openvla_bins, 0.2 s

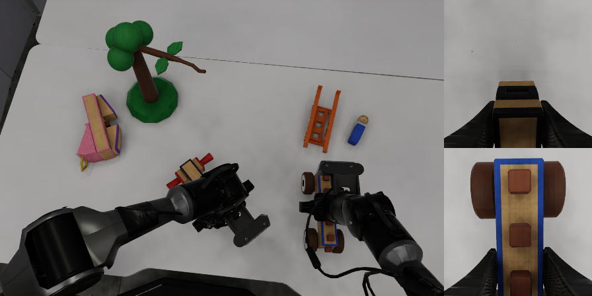R 224 121 773, -1 9 100, 100 4 0, 31. L 4 142 795, -1 35 93, -78 58 -22, 31. Camera 870, 0 -35 -94

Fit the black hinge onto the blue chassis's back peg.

128 128 128 128 128 128 51 141 132 112 121 139 92 50
